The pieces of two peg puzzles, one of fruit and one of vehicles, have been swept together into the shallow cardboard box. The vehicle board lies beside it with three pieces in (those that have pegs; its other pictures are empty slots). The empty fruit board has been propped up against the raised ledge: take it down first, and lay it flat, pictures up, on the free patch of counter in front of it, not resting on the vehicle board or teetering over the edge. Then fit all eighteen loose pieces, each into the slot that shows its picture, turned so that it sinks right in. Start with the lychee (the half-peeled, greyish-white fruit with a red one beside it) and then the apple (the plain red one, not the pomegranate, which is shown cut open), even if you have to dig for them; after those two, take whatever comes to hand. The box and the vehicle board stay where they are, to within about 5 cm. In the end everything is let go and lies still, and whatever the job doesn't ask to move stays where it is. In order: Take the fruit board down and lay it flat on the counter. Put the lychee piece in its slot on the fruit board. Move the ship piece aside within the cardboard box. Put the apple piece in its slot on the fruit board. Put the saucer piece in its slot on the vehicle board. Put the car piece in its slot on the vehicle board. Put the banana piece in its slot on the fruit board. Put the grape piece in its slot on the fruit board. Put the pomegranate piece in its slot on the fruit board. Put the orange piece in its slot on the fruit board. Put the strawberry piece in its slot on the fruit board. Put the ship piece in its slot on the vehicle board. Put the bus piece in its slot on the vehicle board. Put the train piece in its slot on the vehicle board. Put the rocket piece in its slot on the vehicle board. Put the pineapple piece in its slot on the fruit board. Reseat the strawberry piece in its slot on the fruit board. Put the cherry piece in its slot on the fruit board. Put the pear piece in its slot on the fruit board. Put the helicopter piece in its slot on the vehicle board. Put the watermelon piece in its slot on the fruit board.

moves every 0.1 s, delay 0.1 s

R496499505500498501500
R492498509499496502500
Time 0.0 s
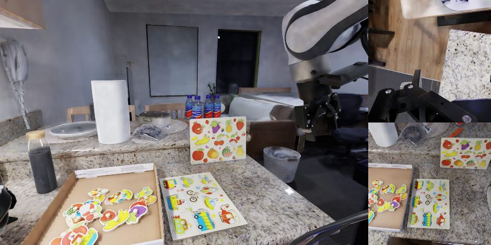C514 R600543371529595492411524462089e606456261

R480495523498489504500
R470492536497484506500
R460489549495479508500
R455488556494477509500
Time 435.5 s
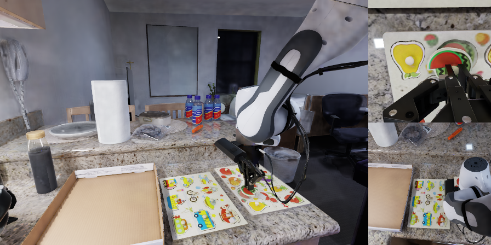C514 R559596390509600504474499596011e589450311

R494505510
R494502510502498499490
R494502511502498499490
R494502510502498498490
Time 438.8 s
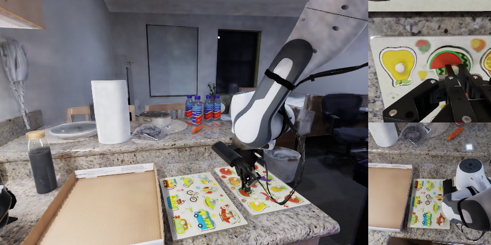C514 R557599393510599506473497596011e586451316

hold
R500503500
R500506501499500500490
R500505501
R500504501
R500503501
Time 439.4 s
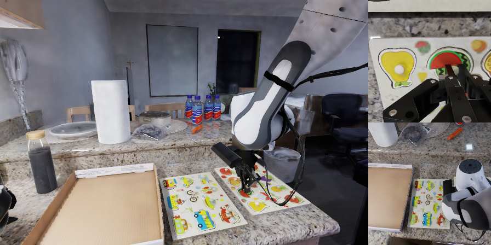C514 R557600393510599506473497596011e585452316

R500503501
R500503501
R500503501
R500503501
R500502501
R500502501
R500502501
R500502501
R500502501
R500502501
R500502501
R500502501499500500515
R500502501499500500515
R500502501499500500515
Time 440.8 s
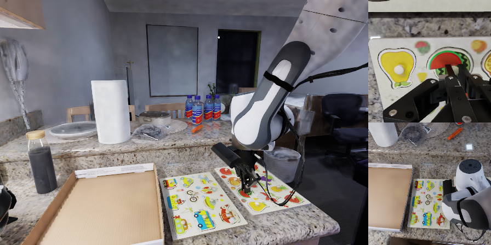C514 R557600393511599505473498596016e585452317

R499500501500500500506
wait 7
R500493499
R500487499
R498470498499496500500
R497453498499493500500
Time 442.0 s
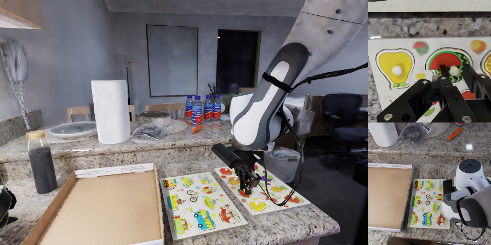C514 R557601394511599505473498596026e585452317

R491438498498482501500
R487431496497472501500
R484433493496464501500
R483438492496460501500
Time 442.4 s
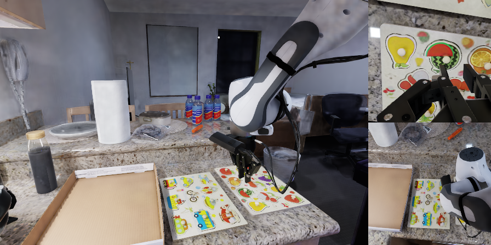C514 R555587394510599504454501589026e590450309

R482445491495457501500
R482450492495456501500
R482453493495455501500
R483455494496454501500
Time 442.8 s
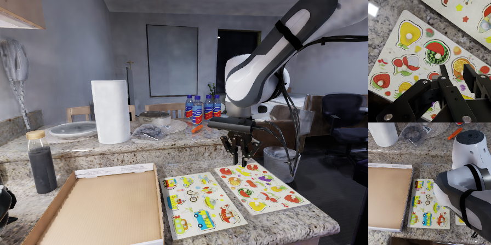C514 R549573392508600503420504560026e595448300

R483456494496453502500
R484456494496453502500
R484456494496453502500
R484456495496453502500
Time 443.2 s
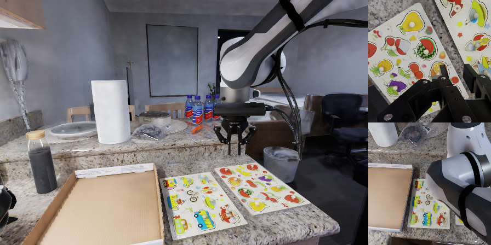C514 R543562391505600502401505515026e598448297

R484457495497453502500
R484457495497453502500
R485460495498456502500
R487462496498459502500
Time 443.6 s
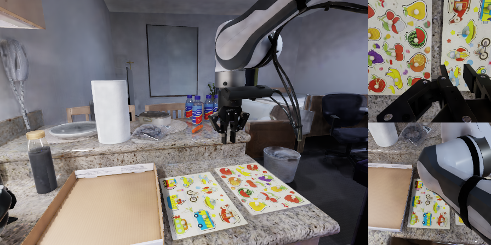C514 R537551389503600501406503466026e600448295

R490467497499466502500
R492471497499472502500
R496477498499480501500
R498481498499486501500
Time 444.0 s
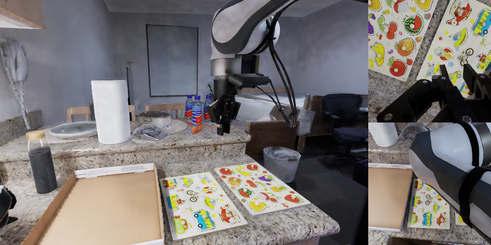C514 R532544388501600500424501435026e602448295

R500486499499492501500
R502489499500496500500
R503490500
R503491500
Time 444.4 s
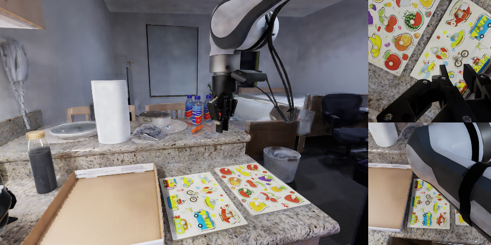C514 R531542388501600500430500428026e602448295

R503491500
R504491500
R504492500
R503494500
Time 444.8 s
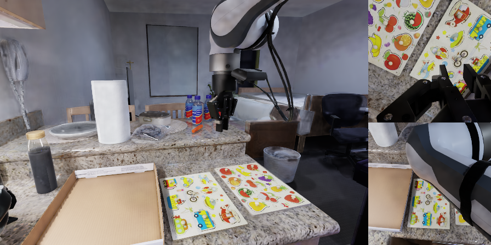C514 R531541388501600499430500428026e602448295

R503496501
R502499501
R502501501
R501501501
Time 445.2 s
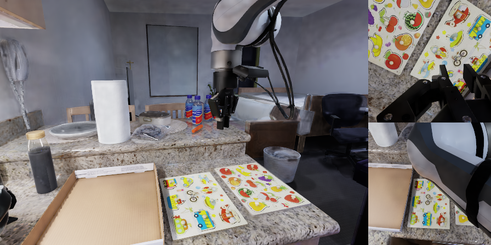C514 R532539388500600500430500428026e603448294

hold
hold
hold
hold
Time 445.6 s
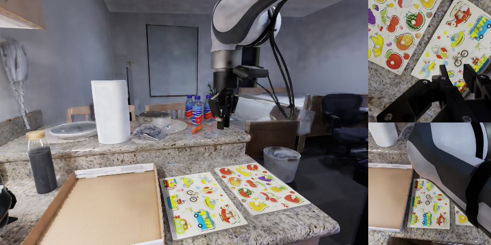C514 R532539388501600500431500428026e603448295

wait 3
R496505502
R491508504
R478518510
R466526517
R450536525
R439544530
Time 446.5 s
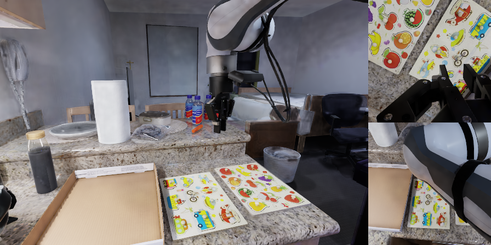C514 R528544389502600500431501427026e599448298

R432549533
R429551535
R429551536499502502500
R429550537499502502500
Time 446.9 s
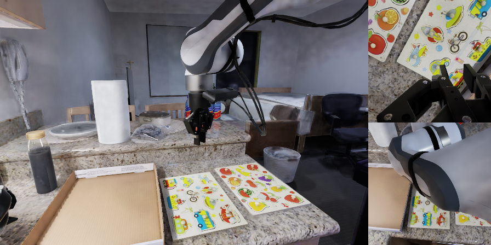C514 R512557396502600500432502427026e583451309

R433546535499503502500
R437542533500503502500
R446535529500503503500
R453529525500502503500
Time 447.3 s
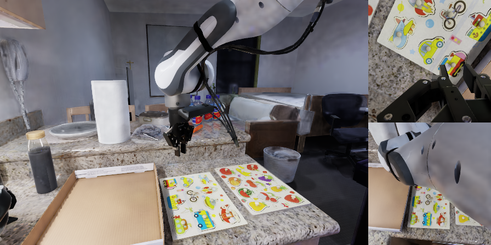C514 R496570404503600500432502427026e567458321

R464521520500502503500
R472514516500503504500
R480508511499503504500
R485503508499503504500
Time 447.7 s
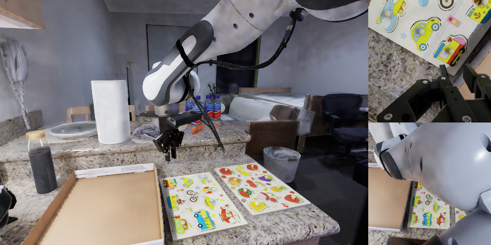C514 R487577409504600500432503427026e559464326

R489501505499503504500
R491501504499503503500
R492501503499503503500
R493502502499502503500
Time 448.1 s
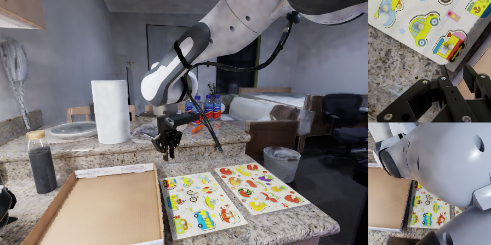C514 R486577410503600501432502427026e558465327

R494502502499502503500
R496502502
R498502503
R498501502
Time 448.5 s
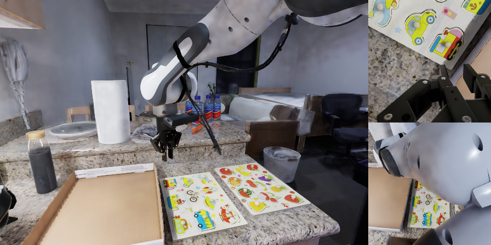C514 R485577410501600499430500428026e558466328

hold
hold
hold
hold
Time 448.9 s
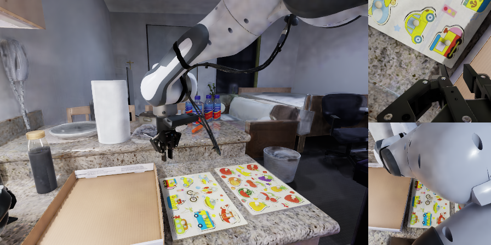C514 R484578411500600500430500428026e558466328

hold
hold
hold
hold
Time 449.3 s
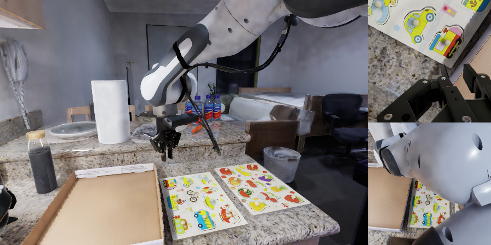C514 R484578411500600500430500428026e558466328

hold
hold
hold
hold
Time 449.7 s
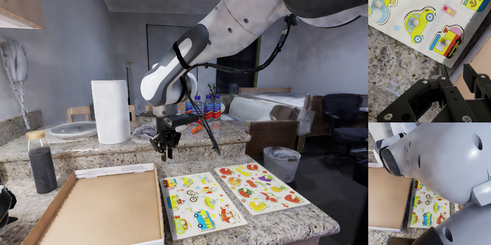C514 R484578411500600500430500428026e558466328

hold
hold
hold
hold
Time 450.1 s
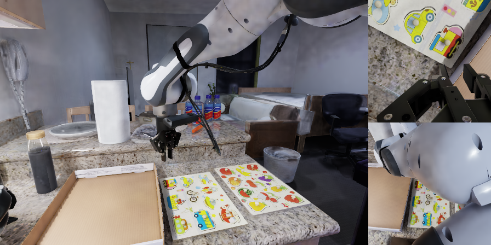C514 R484578411500600500430500428026e558466328

done
